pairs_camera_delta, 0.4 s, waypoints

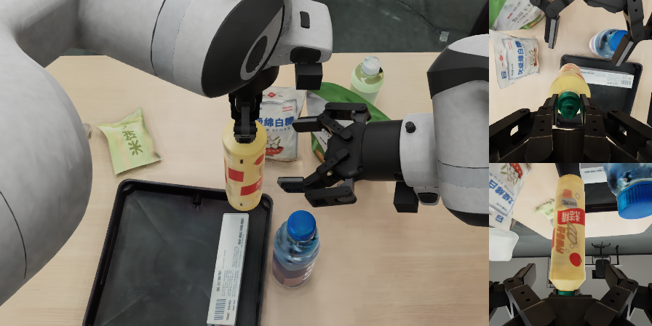R 63 -12 731, -86 2 51, -25 85 -46, 85. L 1 -54 703, -1 48 88, 0 88 -48, 26. Camera 905, 0 -48 -88

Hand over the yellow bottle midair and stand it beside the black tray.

R: position x=-2 y=+1 z=+1 rotation rx=+0.2 ry=+0.0 rz=-0.3 grip=-1 | L: position x=+2 y=+2 z=-15 rotation rx=+0.5 ry=+0.2 rz=-0.8 grip=-26
